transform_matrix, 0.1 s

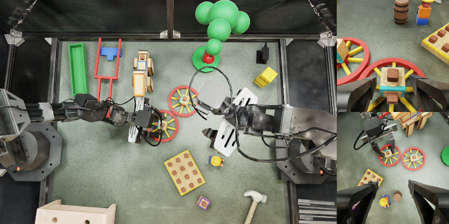R 76 -105 269, 10 41 -91, 86 -49 -13, 48. L 88 23 36, -16 -82 -55, -98 18 1, 44. Camera 14 -3 861, 15 1 -99, 1 -100 0
right matrix: 0.494 0.864 0.098 0.076 0.771 -0.487 0.410 -0.105 0.403 -0.127 -0.907 0.269; gripper: 0.048
left matrix: -0.093 -0.983 -0.159 0.088 -0.537 0.183 -0.823 0.023 0.838 0.009 -0.545 0.036; gripper: 0.044

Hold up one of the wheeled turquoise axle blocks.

right matrix: 0.494 0.864 0.099 0.075 0.770 -0.488 0.411 -0.105 0.403 -0.127 -0.906 0.269; gripper: 0.049
left matrix: -0.110 -0.979 -0.169 0.067 -0.506 0.202 -0.839 0.004 0.856 -0.006 -0.518 0.076; gripper: 0.045
